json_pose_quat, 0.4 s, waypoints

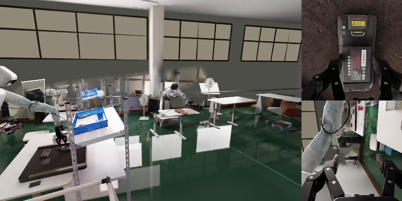R 221 -96 460, 5 99 -16, 0 -16 -99, 68. L 487 176 65, 18 -26 -95, -70 -71 6, 52. Camera 898 -1632 938, 32 92 -21, 95 -33 0
{"right": {"position": [0.221, -0.096, 0.460], "rotation": [0.647, -0.762, 0.016, -0.020], "gripper": 0.068}, "left": {"position": [0.487, 0.176, 0.065], "rotation": [0.089, 0.916, -0.368, 0.135], "gripper": 0.052}}

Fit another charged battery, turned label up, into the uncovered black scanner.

{"right": {"position": [0.221, -0.096, 0.461], "rotation": [0.646, -0.763, 0.016, -0.020]}, "left": {"position": [0.482, 0.181, 0.060], "rotation": [0.058, 0.917, -0.370, 0.140], "gripper": 0.038}}
